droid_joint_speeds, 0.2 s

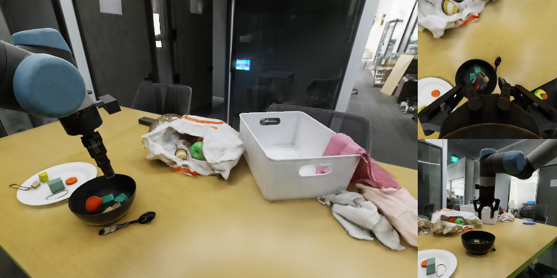R joints -183 -97 127 -126 -98 29, 417 75 167, 10 -15 -98, -55 -83 7, 51. Camera 115 -322 454, 83 34 -44, 37 -93 0

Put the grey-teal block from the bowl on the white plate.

[0.17, 0.36, -0.01, -0.38, -0.11, 0.04, 0.40]
